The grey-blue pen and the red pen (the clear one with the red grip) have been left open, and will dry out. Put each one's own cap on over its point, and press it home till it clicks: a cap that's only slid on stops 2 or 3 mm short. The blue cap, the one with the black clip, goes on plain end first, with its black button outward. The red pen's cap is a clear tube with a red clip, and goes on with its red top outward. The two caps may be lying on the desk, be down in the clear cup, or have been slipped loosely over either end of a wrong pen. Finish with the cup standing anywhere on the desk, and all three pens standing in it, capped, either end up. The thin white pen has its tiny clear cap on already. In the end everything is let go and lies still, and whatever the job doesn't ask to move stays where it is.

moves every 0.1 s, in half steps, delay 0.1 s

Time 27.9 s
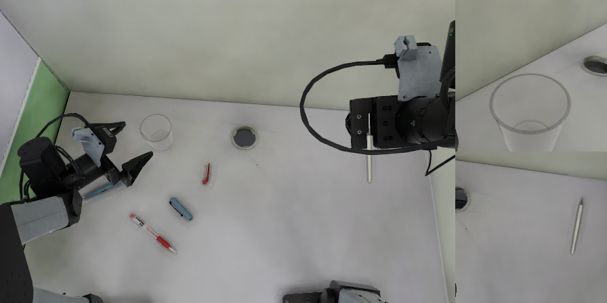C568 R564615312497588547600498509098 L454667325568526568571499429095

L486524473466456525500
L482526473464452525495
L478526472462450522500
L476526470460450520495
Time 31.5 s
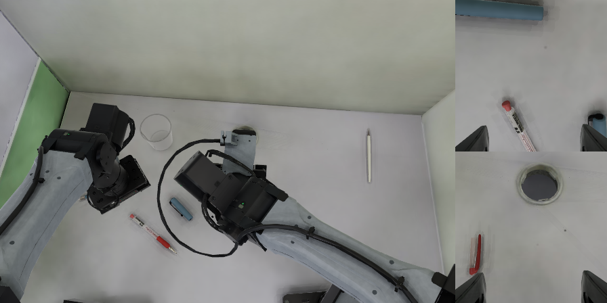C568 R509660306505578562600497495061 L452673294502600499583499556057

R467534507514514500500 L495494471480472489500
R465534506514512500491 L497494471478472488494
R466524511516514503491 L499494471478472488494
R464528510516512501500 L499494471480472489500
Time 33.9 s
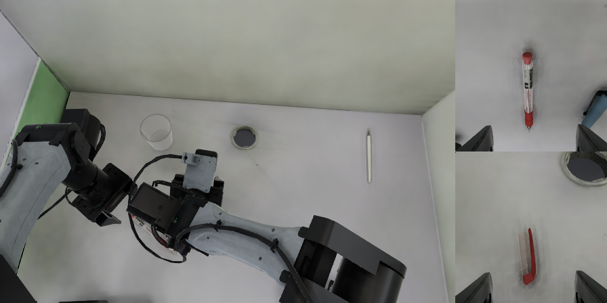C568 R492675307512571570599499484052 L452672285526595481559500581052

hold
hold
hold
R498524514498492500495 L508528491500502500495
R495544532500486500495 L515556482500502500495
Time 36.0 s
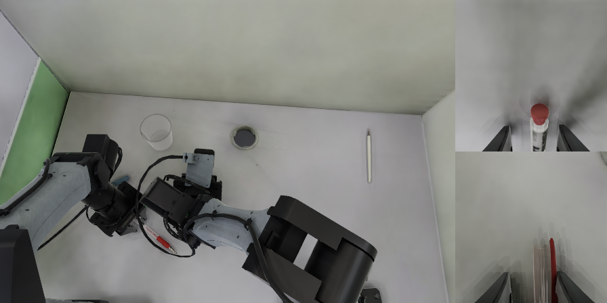C568 R490688313505569572600500493027 L455690281525595481559500580027

R507510493494498497474 L502508498500500500475
R509510491495500495488 L500506498500500502491
R509510491495500495488 L500506498500500502493
R509484491495500495488 L500484500500500502493
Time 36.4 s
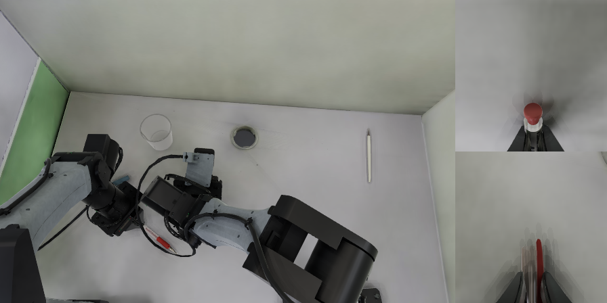C568 R490688313504569572600500494012 L455690282526595481559500581008

R511458492 L500460500500500502493
R522448487496486497490 L510452514
R526438490502472500490 L518446529502496500493
R527436494507460505490 L524446542504492501493
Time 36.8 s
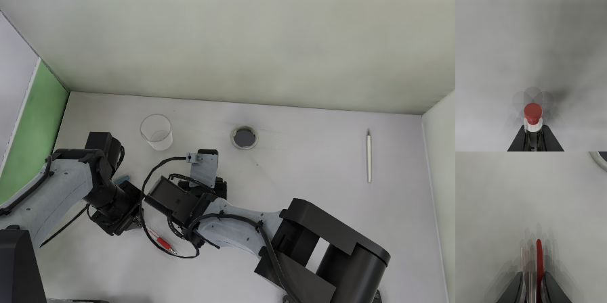C568 R495687310505574567600495497012 L456687282525595480560501580008

R518436501511452510490 L526452541500490500493
R510436504514446512490 L530458541498486500493
R505434505516442515490 L535464544496486499493
R501432506518440515490 L539464547496484497493
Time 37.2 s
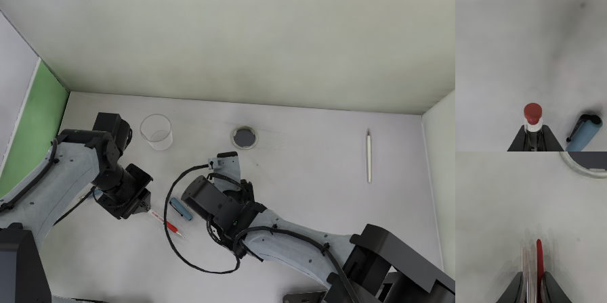C568 R505684306493577564598494518012 L460682290524595483557500582008

R499430506518438517490 L542462551498484498493
R499430504518438515490 L542460551498484498493
R502432500516436515490 L542460551498484498493
R505434497516436513490 L541462549496484497493
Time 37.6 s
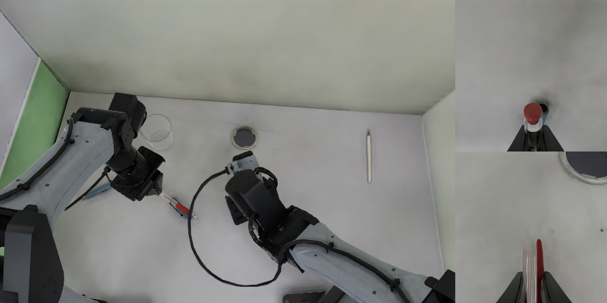C568 R513679304473576559591499542012 L467678299524596484553500585008

R509440491515434508490 L541462549496482497493
R512446486513432506490 L541462547497482495493
R511450483513432506490 L539462545497484495493
R500456486513446506490 L528470529497488495493
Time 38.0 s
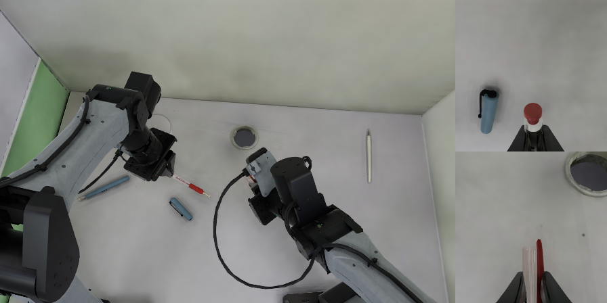C568 R520675303457574551577501563012 L473675308525596486548500588008

R489452490515448508490 L527472519496488497493
R486446500517450509490 L529476511496490497493
R489442508519454509490 L532474513496490497493
R487444516521466507490 L525476510499492496493
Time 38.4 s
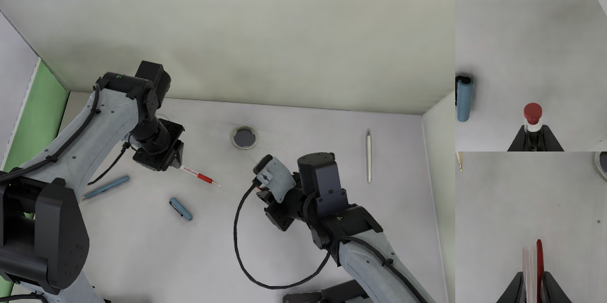C568 R523674298446575539562505578012 L477673312526596486544501590008

R479452517519468507490 L519478507499492496493
R477456519517472507490 L517480505499492496493
R477456527517476507490 L521478507499494496493
R477454531519476507490 L523478510501494496493
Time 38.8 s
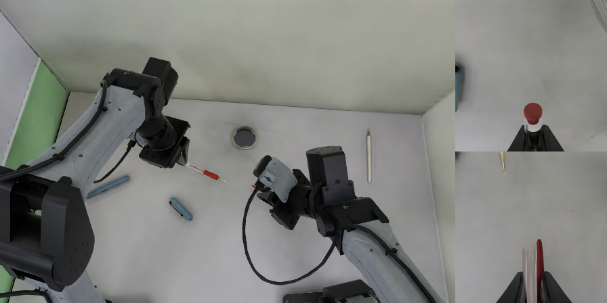C568 R522673297440574531551506586012 L480672313526596487541502591008

R477454531519478505490 L521478509501494496493
R479456531517478505490 L519480509501494496493
R483458530517484505490 L515480506
R485460528517490507490 L509482506
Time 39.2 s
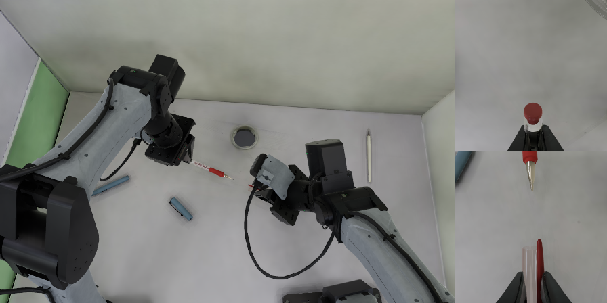C568 R520672298437573525542505590012 L483671314526596487539501592008

R488462524517494505490 L506482503
R488462526515496505490 L505482505
R488464526515496505490 L506484503
R490466525515498505490 L506484503
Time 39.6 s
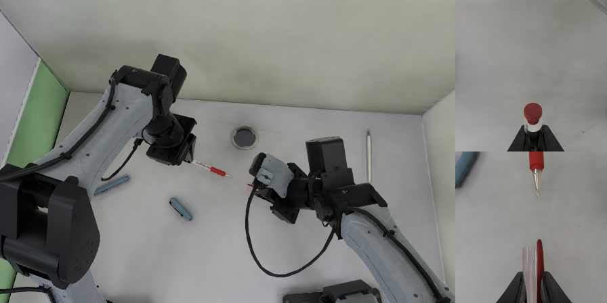C568 R520671299436572525540504592012 L483671314526596487539501592008

R493476517512498504490 L504486503
R496486510508500503490 L502490500
R497490508 L500492500
R497494506 L498496500
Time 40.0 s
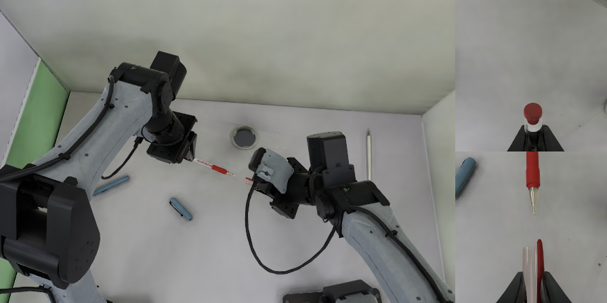C568 R519668301434570528539501592012 L484670314528595488538501592008

R499496504
hold
hold
hold
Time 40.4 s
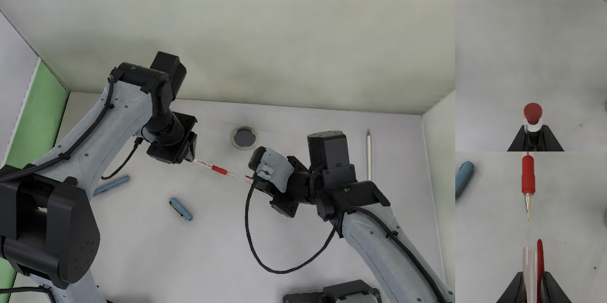C568 R519667301434569529539499592012 L484670314528595487538501592008

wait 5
R500504500 L506498499
R500506498498502498490 L512498498
R500506498 L511498498
R500508498 L515498496
R500512498 L517498495
R501512496 L513498496
R503512496 L508498499
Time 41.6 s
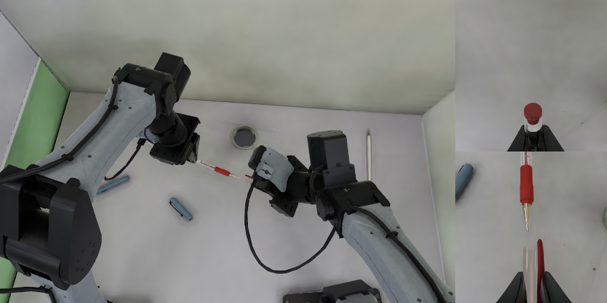C568 R519667302434569529540499592012 L486670313528595487539502592008

R503514494 L504498501
R503514494
R503514494
R503514494497502495490
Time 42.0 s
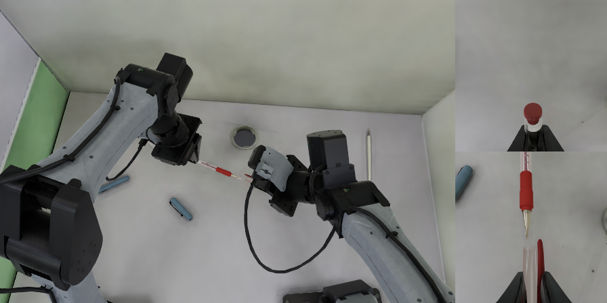C568 R518666302433569530540499592012 L486670313528595487538502592008

R505514493
R505512495
R503508496
hold
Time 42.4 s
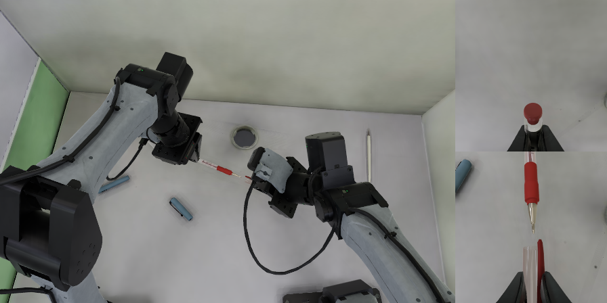C568 R519668301435570529540499592012 L487669314528595488538500592008

L499502496
L499504496
L499504496
hold
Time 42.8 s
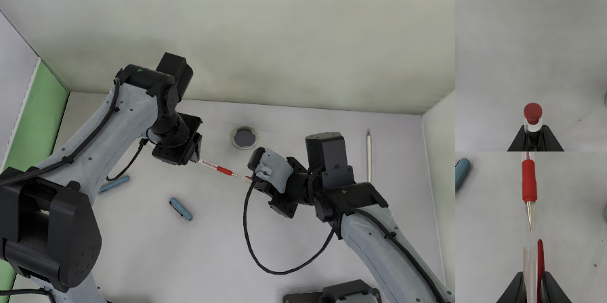C568 R519668301435570529541499591012 L487669313528595488538500592008

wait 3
R500502498500498500490 L502498500
R500506498500496500490 L502498500
R500506498
R500504498
hold
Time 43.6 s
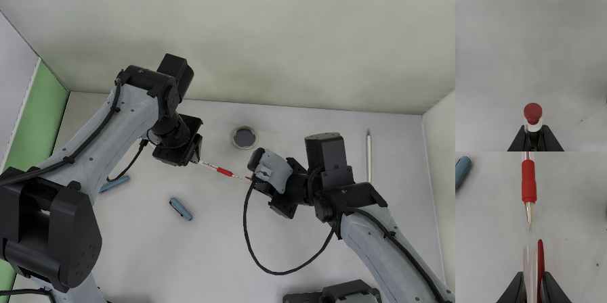C568 R519669301435571529540500591012 L487670313528595488538501592008

hold
hold
hold
L506498499
L511498496
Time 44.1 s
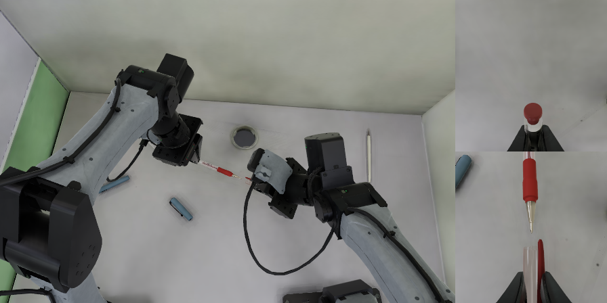C568 R519669301435571529540499592012 L487670313528595488538501592008

L515498494
L517498495
L517500495
L519498495
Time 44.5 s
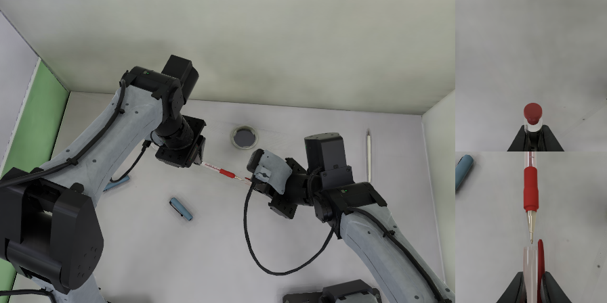C568 R519669301435570528539499592012 L489670312527595487539501592008

L519498495
L519500497
L514500498
L510500502
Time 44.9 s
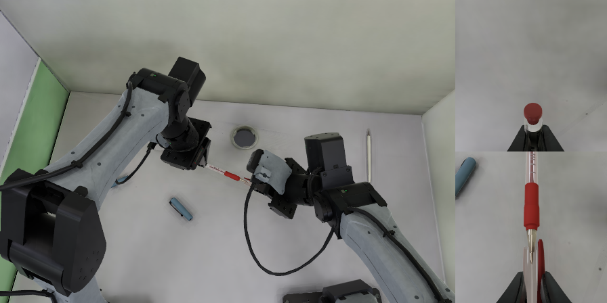C568 R518668301434570528538499593012 L491669311527595487539502592008

L503500505
L501500504
L501500504
L501500504
L501500504
L501500504
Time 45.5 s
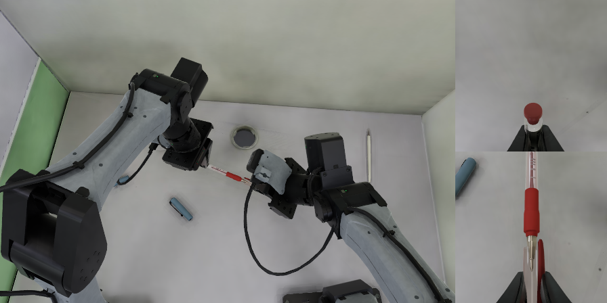C568 R518668301434570528538499593012 L492669311527595487539502592008

L501500504
hold
R500502500
R500504500
L509500497
L515498494
L517498493
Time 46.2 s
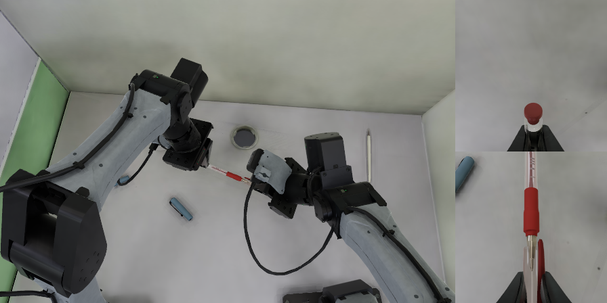C568 R518669301434570528538499592012 L492670311527595487539501592008

L519498493
L515498494
R496500501 L520498491
R489500504 L524498490
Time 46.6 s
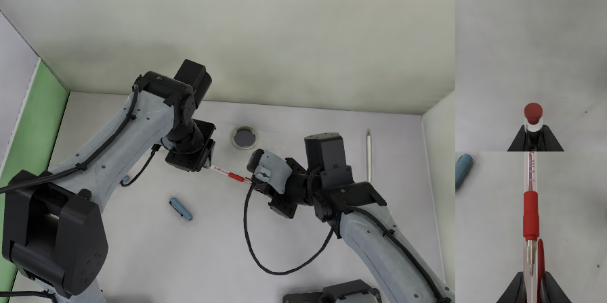C568 R519669301435571528539499592012 L493670311527596488538501592008

R485498506 L529496486
R478496509 L533496485
R480492509 L530494487497500495493
R489492508 L519494493
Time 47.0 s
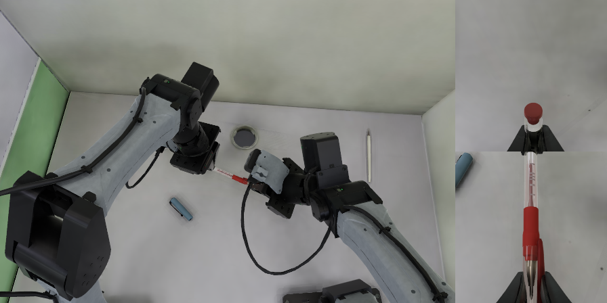C568 R517670301435571527539499592012 L495670309525596488539502592008

R493490507 L512494498497498493493
R493490507 L512494498497498493493
R491490507 L512494498497498493493
R491490507 L512494498497498493493
R493490507 L512494498497498493493
R493490507 L512494498497498493493
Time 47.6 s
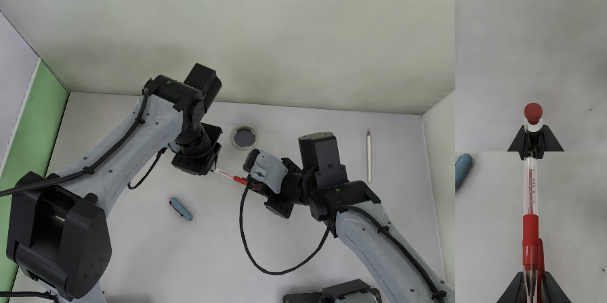C568 R517670301436571527539500592012 L496670309525596488539502592008

R495492507 L512494498
R495492507 L512494500
R495492507 L510494500
R495492507 L510494500
R495492507 L510496500
R497492506 L511496498
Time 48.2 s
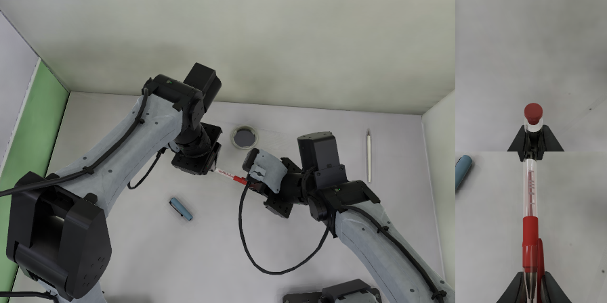C568 R517670301435571528539500592012 L496670309525596488538502592008

R497494506 L511496498
R497494504 L511498498
R497494504 L511498498
R497494504 L511498496
R497496504 L511498496
R497496504 L511500498
R497494504 L511500498
R497494504 L511498498
R497494504 L511498498
R497494504 L511500498
R497496504 L511500498
R495496503 L513500496
R493496503 L515500494
R493496505 L519500493
R491496505 L521500493
R491494505 L521500493
R491494505 L519500493
R491494505 L519500493
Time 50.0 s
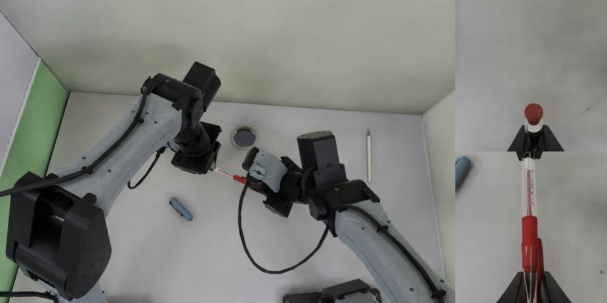C568 R517670302436571528539500592012 L496669309525596488537502593008

R491494505 L519500493
R491494505 L519500493
R491494505 L521500493
R491494505 L521500493
R491494505 L521500493
R491494505 L519500493
R491494505 L521500493
R491494505 L521500493
R491494505 L521500493
R491494505 L519500493
R493494503 L515500496
R498494502 L509500497
R498494502 L506500499
R500494500 L500500502
R502494498 L495500503
R504494499 L493500503
R504494499 L493500503
R505494497 L493502503
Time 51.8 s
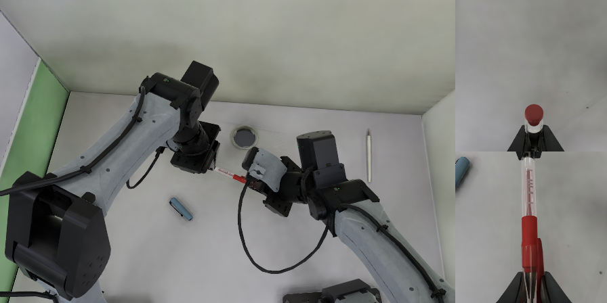C568 R517670302436571528540499592012 L495669309526596487537502593008

R503494496 L493502503
R503494494 L493502503
R503496494 L493502503
R501496494 L493502503
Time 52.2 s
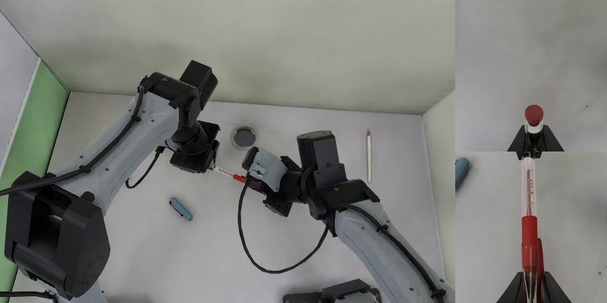C568 R517670302436571528540499592012 L496669310528595487537502593008

R499498494 L492504501
R499500492 L490506500
R499500494 L490508500
R499500494 L490508500501502506492
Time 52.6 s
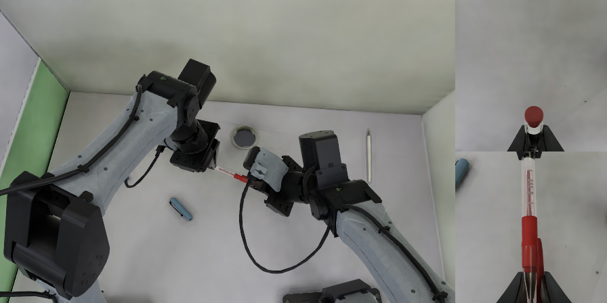C568 R517669302435571529540499592012 L496668310530595487537501593008

R497500493 L490508500503502507492
R499500496 L490508500503502507492
L489508502503502507492
L489508502503502507493
L489508502503502507492
R507502495500498500522 L485508504503502507493
R513502492500498500522 L481508505501500506492
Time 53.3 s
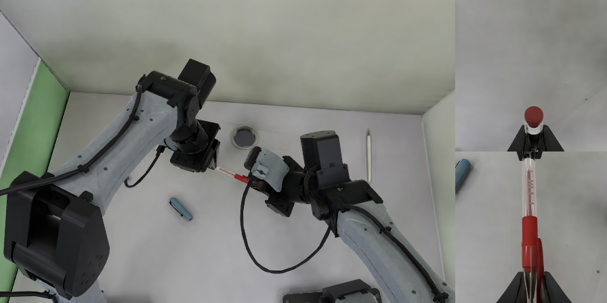C568 R517669302435570528539499592014 L496668309530594486538501593008

R525502486500498500518 L477508506501500506492
R539512484499500494500 L465510503500502510493
R544514481497502491500 L459510504498502512493
R544512479496500489500 L455510503498502512493
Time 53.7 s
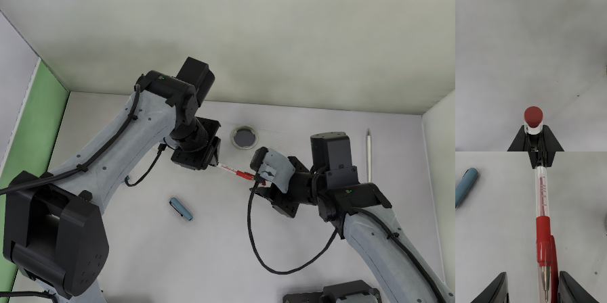C568 R519666301431566529538500592033 L497668311533594488537498593008

R555504470494500489500 L460510500498504514493
R570496465494500489500 L462510496498506514493
R555496470496498489500 L446492506503506521493
R530498478496494489500 L427474515509506530493
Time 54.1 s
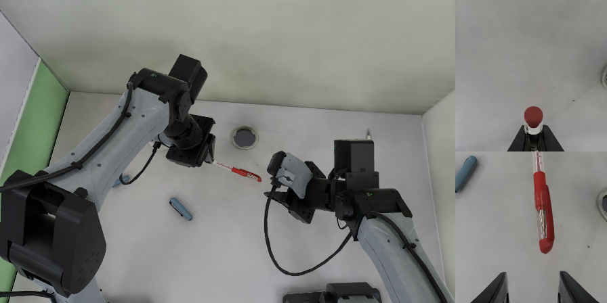C568 R527665298432566531541500591033 L494668313534594489536498593008

R511506483496492489500 L413462523513506534493
R508508489496496489500 L404452527516508539493
R509508495496498489500 L399446524517508543493
R510508500498500489500 L401446521517508543493
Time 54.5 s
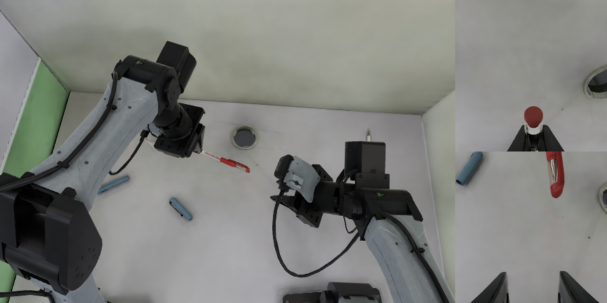C568 R529664296431567529539500592033 L487663318527596495536495593008

R510508502498500489500 L398444518517508545493
R510510502497502491500 L396440520517508545493
R508510501497502493500 L398440520515508545493
R506506501 L393438521517508545493
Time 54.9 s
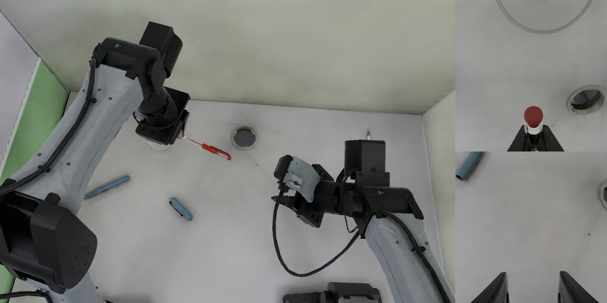C568 R529664296433569528538500592033 L478655323515599504538490592008

R504504501 L394440517515508545493
L398446514513508545493
L416458507508508540493
L424462504506508537493
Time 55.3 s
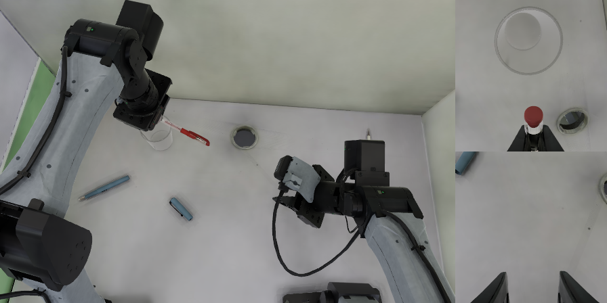C568 R530665296434570528539500592033 L468647328504599513540486591008

L431468503504506535493
L430470505505504533493
L434474506505504531493
L439480504503504531493
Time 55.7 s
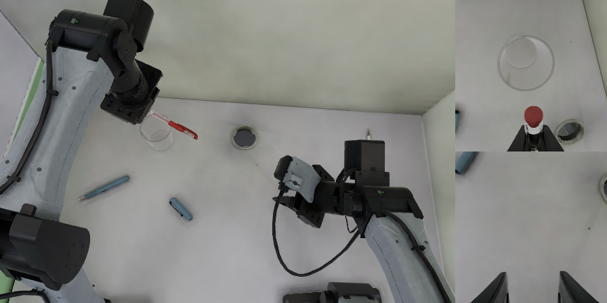C568 R530665296434570528539500592033 L463643330498598517542485589008

L443480503501504529493
L447480504501504529493
L447482504501502529493
L447488502500502528493
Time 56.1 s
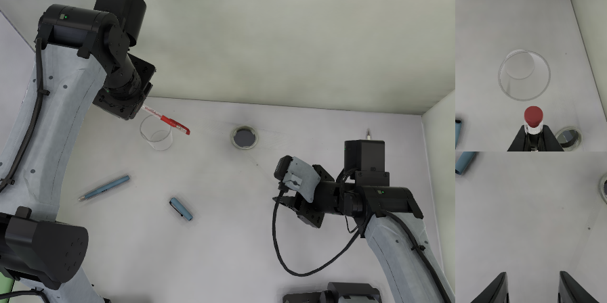C568 R530665296434570528539500592033 L460640331495598521543484589008

L449492500500502528493
L453494501498502526493
L458496499498502524493
L460498498497502522493
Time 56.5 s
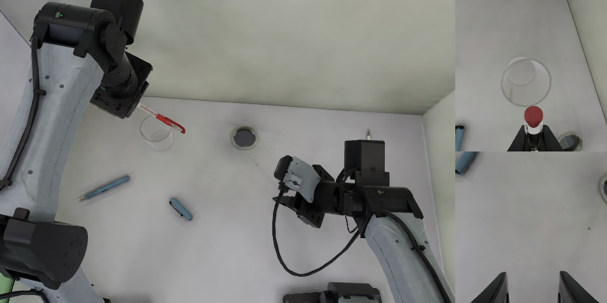C568 R530665296434570528539500592033 L459639332492597521544484588008

L460500498497502522493
L460500498497502522493
L462500498497502522493
L466500499497500520493
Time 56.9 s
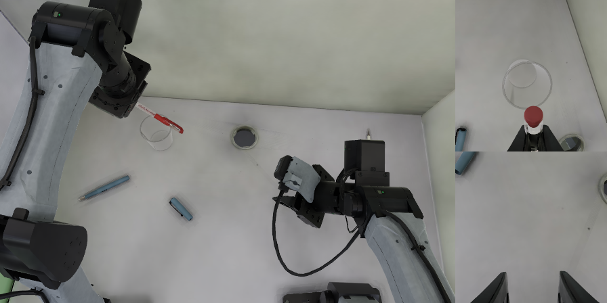C568 R530665296434570528539500592033 L457638331491597521545485588008

L474500500497500516493
L482502501498500512493
L490504500499500508493
L496502501
